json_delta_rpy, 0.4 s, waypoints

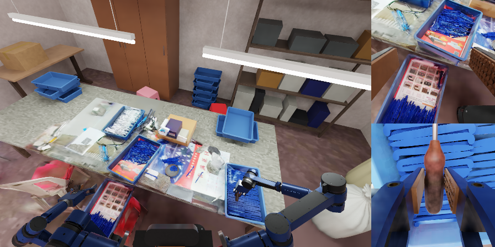R 354 -449 99, 0 0 -100, -33 -95 -1, 22. L 315 521 337, 77 -7 -64, -1 -99 11, 75. Camera -105 -18 1298, 71 -3 -71, -1 -100 3

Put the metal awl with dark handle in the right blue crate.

{"right": {"position": {"x": -1.3, "y": 0.2, "z": -24.8}, "rotation": {"roll": -0.3, "pitch": -0.2, "yaw": -0.2}, "grip": 0.00}, "left": {"position": {"x": -0.1, "y": 0.0, "z": -0.2}, "rotation": {"roll": 0.0, "pitch": 0.1, "yaw": 0.0}}}
